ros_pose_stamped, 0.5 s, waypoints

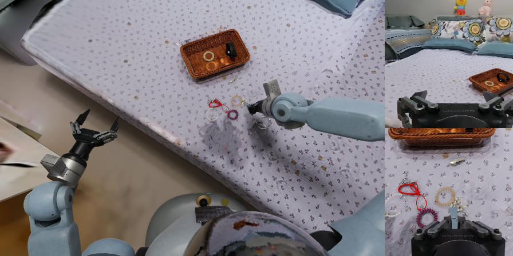R 505 -214 70, 43 13 -89, 30 -95 1, 11. L 419 318 264, 92 -29 -26, -29 -96 3, 104. Camera 123 46 926, 33 -2 -94, -5 -100 0
right_pose: {position: {x: 0.5049, y: -0.2139, z: 0.0703}, orientation: {x: -0.961, y: -0.149, z: -0.229, w: 0.033}}
right_gripper: {position: 0.0110}
left_pose: {position: {x: 0.4190, y: 0.3179, z: 0.2638}, orientation: {x: 0.787, y: -0.109, z: 0.599, w: 0.101}}
left_gripper: {position: 0.1036}

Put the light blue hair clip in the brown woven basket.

right_pose: {position: {x: 0.6774, y: -0.1551, z: 0.1086}, orientation: {x: -0.946, y: -0.147, z: -0.285, w: 0.042}}
right_gripper: {position: 0.0000}
